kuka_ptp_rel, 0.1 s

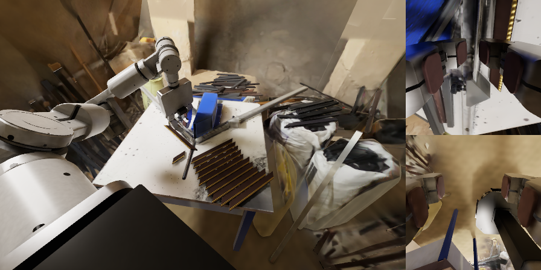R joints -28 106 118 -106 111 -144 -158, 360 -453 226, -4 -1 -100, -100 -4 4, 101. L joints -135 -47 122 -108 -51 114 66, 556 595 118, 20 10 -98, -96 24 -17, 30. Torso joints 182. Base. Head 39 41. Camera 46 37 725, 58 47 -66, 63 -77 0

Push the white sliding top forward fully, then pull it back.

L: GRIP(28.4)
